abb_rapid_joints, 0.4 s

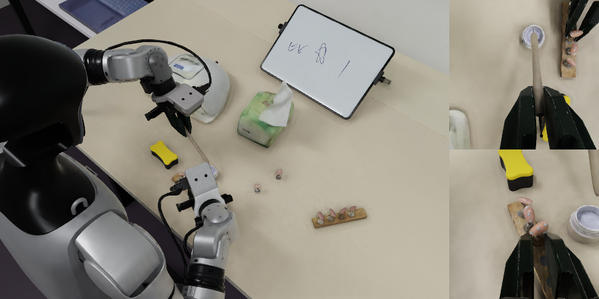R joints -4 -30 17 -27 7 35 43, 234 -23 26, 37 80 -47, 91 -42 0, 10. L joints -77 47 -56 -2 -20 51 -71, 294 46 109, -2 -45 -90, -100 5 -1, 8. Camera -57 -358 739, 46 39 -80, 63 -77 -1
T_ROB_R: MoveAbsJ [-4.1,-30.0,16.7,-27.1,6.6,34.7,43.4], vmax, fine, tool0;
T_ROB_R: g_MoveTo 10.0;
T_ROB_L: MoveAbsJ [-77.3,47.2,-55.5,-2.0,-20.1,50.7,-70.5], vmax, fine, tool0;
T_ROB_L: g_MoveTo 7.8;

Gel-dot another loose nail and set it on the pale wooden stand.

T_ROB_R: MoveAbsJ [-3.7,-30.1,17.4,-26.8,6.2,34.3,43.4], vmax, fine, tool0;
T_ROB_R: g_MoveTo 21.0;
T_ROB_L: MoveAbsJ [-77.2,47.2,-55.5,-1.8,-20.1,50.6,-70.7], vmax, fine, tool0;
T_ROB_L: g_MoveTo 0.0;
